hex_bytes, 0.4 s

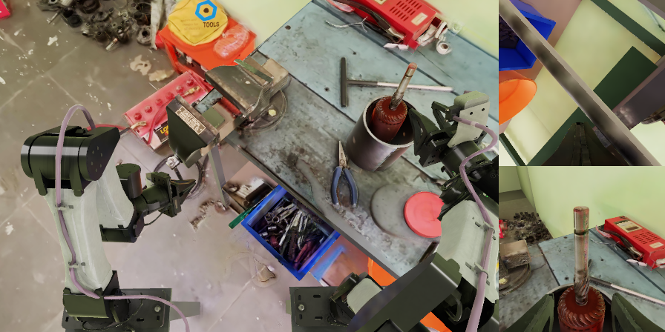R 313 573 323, -30 21 93, 95 -1 31, 39. L -157 861 285, 67 52 53, -7 -66 75, 0. Camera 816, -1 93 36, 100 1 0

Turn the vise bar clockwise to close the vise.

8008008008008008008E79FC9F47C66D570E870FFF
